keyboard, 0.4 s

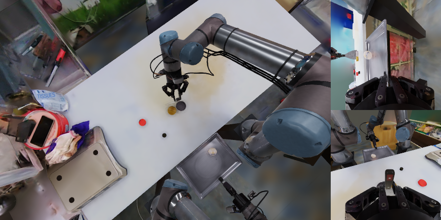R 64 743 186, 16 77 -61, -96 -1 -27, 26. L 342 922 -285, -51 60 62, 37 80 -47, 7. Camera 904, 0 99 16, 100 0 0

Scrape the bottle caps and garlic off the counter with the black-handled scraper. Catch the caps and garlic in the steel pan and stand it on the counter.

R> d25 r1 s80 q3 x26 L> x7
